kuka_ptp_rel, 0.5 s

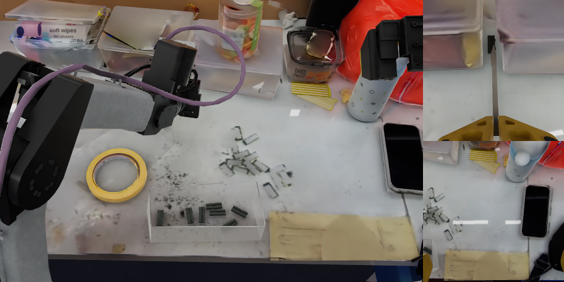R joints -13 76 97 -82 -6 -12, 275 -273 313, 49 0 -87, 1 -100 1, 94. L joints -27 111 61 8 -13 -11, 455 40 64, 75 -13 -64, -17 -99 0, 3. Camera -119 -1 707, 58 -2 -82, -2 -100 2

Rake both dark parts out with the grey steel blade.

L: PTP_REL {A1 2.08, A2 9.68, A3 16.27, A4 -8.43, A5 1.85, A6 0.99}
L: GRIP(0.0)
